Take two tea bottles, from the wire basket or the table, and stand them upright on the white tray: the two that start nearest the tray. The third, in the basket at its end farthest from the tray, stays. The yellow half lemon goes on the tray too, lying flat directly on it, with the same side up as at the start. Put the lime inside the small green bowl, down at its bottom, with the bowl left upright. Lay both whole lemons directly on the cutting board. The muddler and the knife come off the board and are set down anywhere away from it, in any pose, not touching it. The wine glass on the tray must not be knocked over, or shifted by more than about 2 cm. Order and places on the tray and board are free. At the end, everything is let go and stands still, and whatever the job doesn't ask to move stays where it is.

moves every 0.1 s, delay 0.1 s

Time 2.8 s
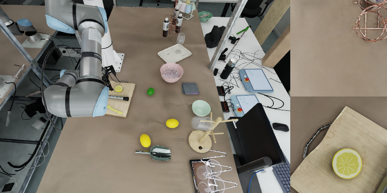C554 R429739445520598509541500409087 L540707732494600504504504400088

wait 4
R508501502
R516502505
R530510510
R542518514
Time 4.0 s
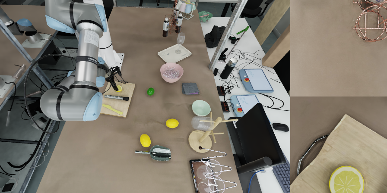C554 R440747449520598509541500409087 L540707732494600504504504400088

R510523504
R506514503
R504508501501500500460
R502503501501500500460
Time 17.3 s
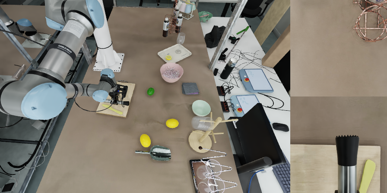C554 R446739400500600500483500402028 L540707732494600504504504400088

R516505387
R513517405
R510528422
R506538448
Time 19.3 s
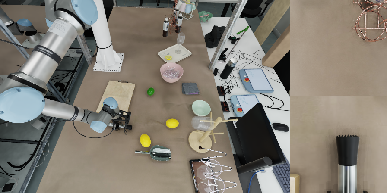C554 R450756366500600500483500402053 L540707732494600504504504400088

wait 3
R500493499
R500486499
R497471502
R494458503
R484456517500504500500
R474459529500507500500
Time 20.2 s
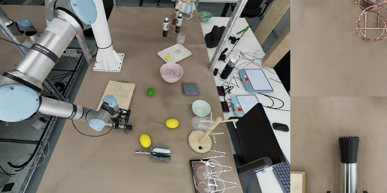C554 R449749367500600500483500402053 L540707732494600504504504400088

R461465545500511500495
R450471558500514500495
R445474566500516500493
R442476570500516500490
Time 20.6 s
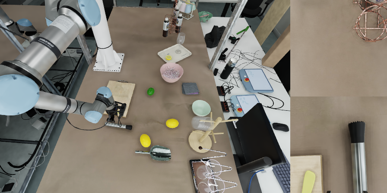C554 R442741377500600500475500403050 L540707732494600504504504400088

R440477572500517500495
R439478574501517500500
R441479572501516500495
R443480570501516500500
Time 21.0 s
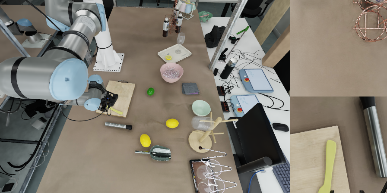C554 R426736396500600500460500408043 L540707732494600504504504400088

R453483557501513500500
R462486545501510500500
R475491529500506500500
R485494517500504500500
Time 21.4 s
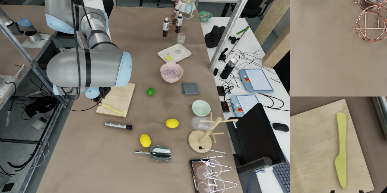C554 R416732410500600501450500413041 L540707732494600504504504400088

R492497509
R496498503
R499499501
hold
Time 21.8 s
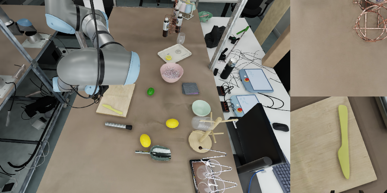C554 R414731413500600501449500414041 L540707732494600504504504400088

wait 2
R506503496
R512505493500499500500
R528511484500498500500
R541517478500497500500
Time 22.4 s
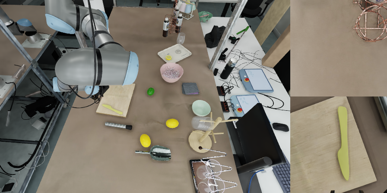C554 R416732411500600500449500414041 L540707732494600504504504400088

R554522471500496500500
R563526467501495500500
R558533471501495500500
R550539476501496499500
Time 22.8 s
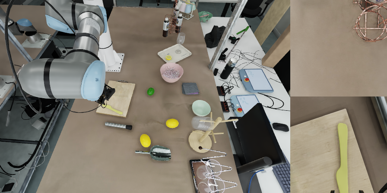C554 R428737403500600499452499412041 L540707732494600504504504400088

R535543485501497499500
R523546491
R513540496
R507534499
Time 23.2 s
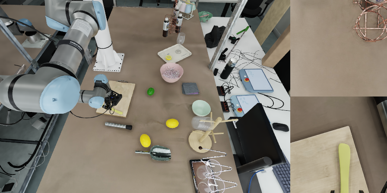C554 R436747399500600499454500411041 L540707732494600504504504400088

R504525501
R502519501
R501512501
R501508501
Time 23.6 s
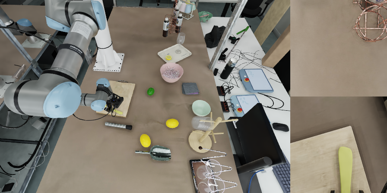C554 R436752399501600500454500411041 L540707732494600504504504400088

R501505501
R501503502
R501502502
R501501502
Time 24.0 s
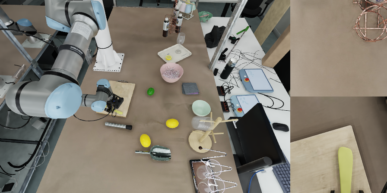C554 R437754399501600500454500411041 L540707732494600504504504400088

hold
hold
R500499501
R500498500
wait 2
R500498500500500500460
R500499500500500500460
R500499500500500500460
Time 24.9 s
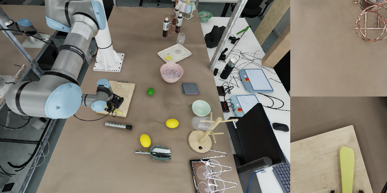C554 R437753399501600500454500411040 L540707732494600504504504400088

hold
R500500500500500500476
R500500499500500500483
R500500500500500500483
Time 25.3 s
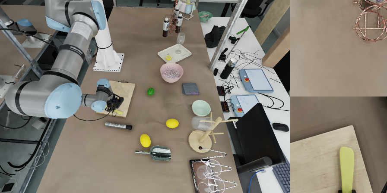C554 R437753399501600500454500411018 L540707732494600504504504400088

R500500500500500500483
R500493500
R500485500
R505468499500501501490
R510454498
R528456495500510501490
R546462492500520501490
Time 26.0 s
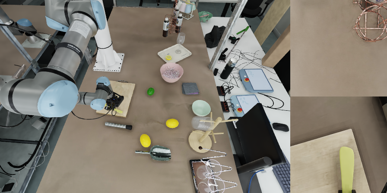C554 R438745399500600500453500412018 L540707732494600504504504400088

R570476488500530500490
R589488486501537500490
R603496485501542500490
R611501482501544500490
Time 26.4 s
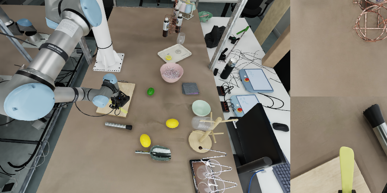C554 R455740395500600500433500426017 L540707732494600504504504400088

R612504482501545500490
R611505482500544500490
R593517485500537500490
R576528488500529500490
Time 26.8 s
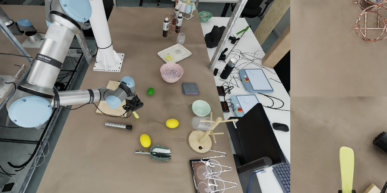C554 R481742390500600500411500455017 L540707732494600504504504400088

R551538492500519500490
R532545495500511500490
R518541498500506500490
R509535500
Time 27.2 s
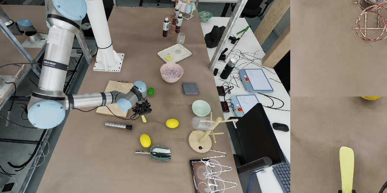C554 R492751388500600500405500469017 L540707732494600504504504400088

R504525501
R502516501
R502509501500500500525
R501505501500500500525
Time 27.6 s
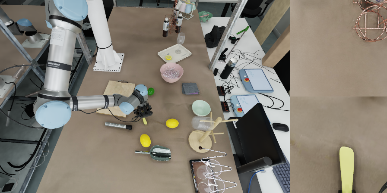C554 R493756388500600500405500470017 L540707732494600504504504400088

R501503501500500500525
R501501501500500500525
R501500501500500500514
hold
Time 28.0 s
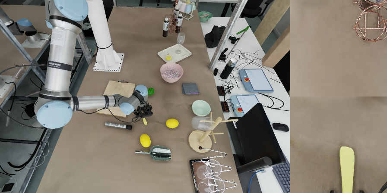C554 R493757388500600500405500470042 L540707732494600504504504400088

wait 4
R500493500
R500487500
R499475496
R498465491499500499500
R497464474490499496514
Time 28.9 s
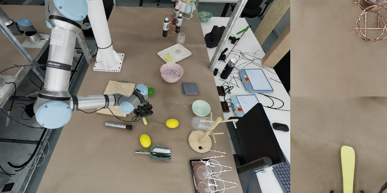C554 R494753388500600500405500470042 L540707732494600504504504400088

R496467459481498493514
R494471436470497488530
R492474419462497485530
R491477414459496485529
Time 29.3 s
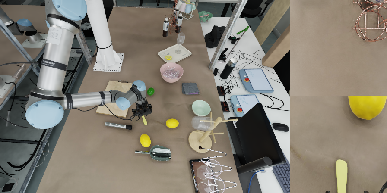C554 R492746377506598483405500469057 L540707732494600504504504400088

R492478413459496485528
R493482429467497488517
R495485444474497490515
R496490464483498493500
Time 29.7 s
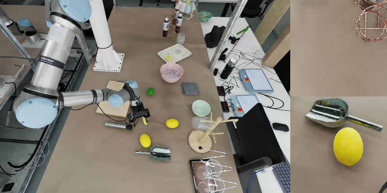C554 R490741357517587453406500466084 L540707732494600504504504400088

R498494478490499496500
R498497488495500498500
R499498494
R499499497
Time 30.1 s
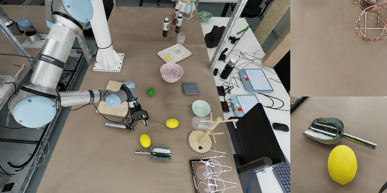C554 R490740352520582446406500465088 L540707732494600504504504400088

hold
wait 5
R505499493
R509498486
R517503472
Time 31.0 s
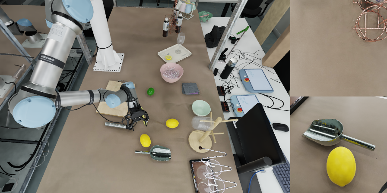C554 R490739351520582446406500466088 L540707732494600504504504400088

R524510460499501500500
R523518459
R520525462
R515527470
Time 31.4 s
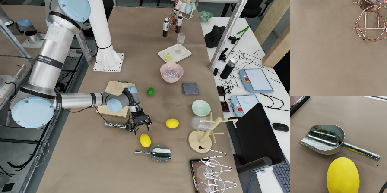C554 R494742342520581445406500466088 L540707732494600504504504400088

R512527476
R509524481
R508522484
R506515489
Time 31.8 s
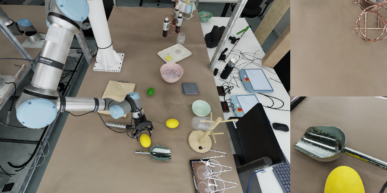C554 R496748337519581445406500466088 L540707732494600504504504400088

R504510493
R503506496500500499460
R502503498500500499460
R502501499500500499460
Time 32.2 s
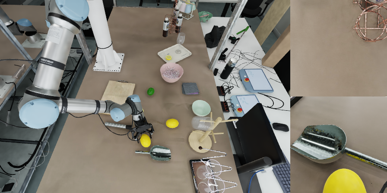C554 R497750335519581445406500466087 L540707732494600504504504400088

R502501500
R501501500500500500471
R500500500501500500478
R500500500501500501479
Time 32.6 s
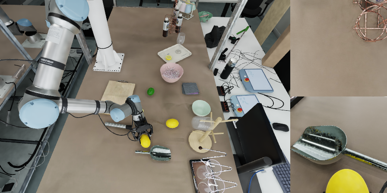C554 R497750335520581445406501466064 L540707732494600504504504400088

R500500501501500501479
hold
hold
hold
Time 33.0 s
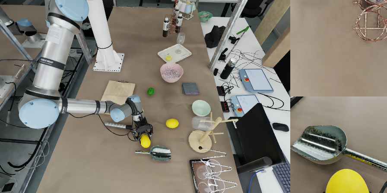C554 R497750335520581445406500466063 L540707732494600504504504400088

hold
R500492500
R500484501
R499465504
R497448505
R490446520
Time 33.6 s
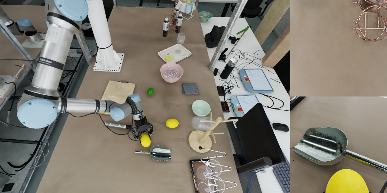C554 R498746335520582446406500466063 L540707732494600504504504400088

R483449533500502500490
R472463556500503500490
R463475575500504500490
R455485589500505500490
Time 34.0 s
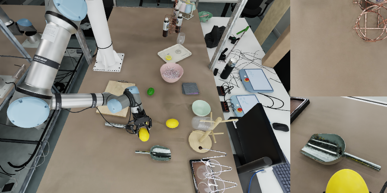C554 R494735345519582445405500468063 L540707732494600504504504400088

R451490598500505500490
R448493602500506500490
R447494604500506500490
R446495605500506500490
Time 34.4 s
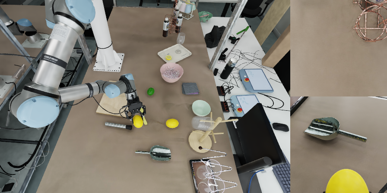C554 R484733365517582445404500472063 L540707732494600504504504400088

R447495607500505500490
R446496607500505500490
R446496607500505500490
R446495607500505500490
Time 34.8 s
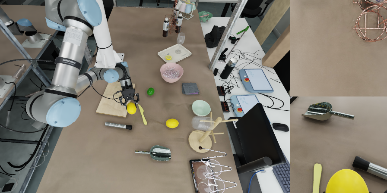C554 R471732395514582444403500477063 L540707732494600504504504400088

R446495606500505500490
R448496603500505500490
R450497600500505500490
R458509583500505500490
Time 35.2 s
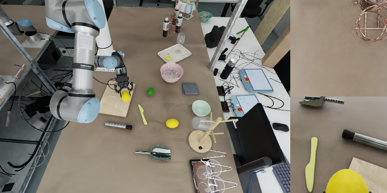C554 R459732420511582443402500481063 L540707732494600504504504400088

R465521568500504500490
R476533546
R485542528
R491539515
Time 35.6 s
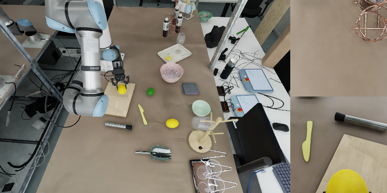C554 R452737436510582443401500484063 L540707732494600504504504400088

R495534508
R497523503
R499514501
R499508500500500500525
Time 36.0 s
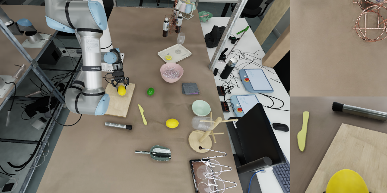C554 R451745437509582443401500484063 L540707732494600504504504400088

R500504500500500500525
R500502500500500500525
R500501500500500500525
R500500500500500500515
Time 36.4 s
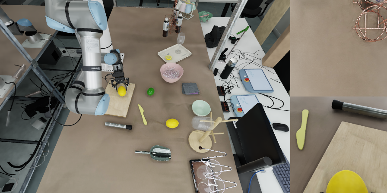C554 R451746437509582443401500484081 L540707732494600504504504400088

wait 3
R499492501
R499486503
R501469507
R503455510
